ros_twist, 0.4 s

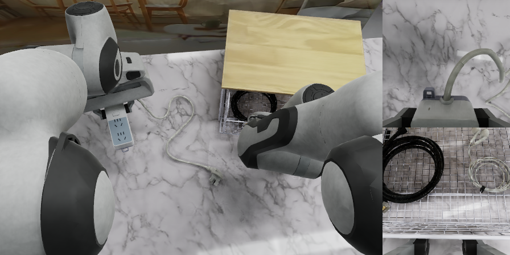R 491 -233 92, 24 -1 -97, -19 -98 -3, 32. L 548 184 165, -23 -3 -97, 22 -98 -3, 48. Camera 87 40 960, 45 -4 -89, -9 -100 0

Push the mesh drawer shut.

right_twist: {linear: {x: 0.049, y: -0.010, z: -0.003}, angular: {x: 0.00, y: -0.16, z: 0.01}}
right_gripper: {position: 0.032}
left_twist: {linear: {x: -0.036, y: -0.078, z: 0.055}, angular: {x: 0.00, y: 0.00, z: 0.69}}
left_gripper: {position: 0.006}
